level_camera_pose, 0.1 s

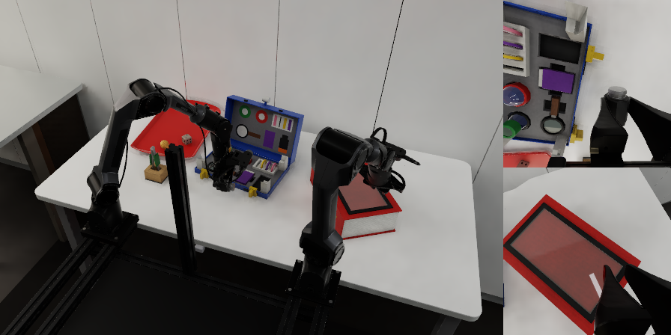R 384 839 933, 31 87 39, 77 0 -64, 25. L -74 923 1038, 9 99 -6, -26 -3 -96, 36. Camera 991, 0 63 77, 100 -1 0
R596710483531587539577500436025 L481731510509599494474497404036

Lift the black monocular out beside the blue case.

L479733507507600493437499423024
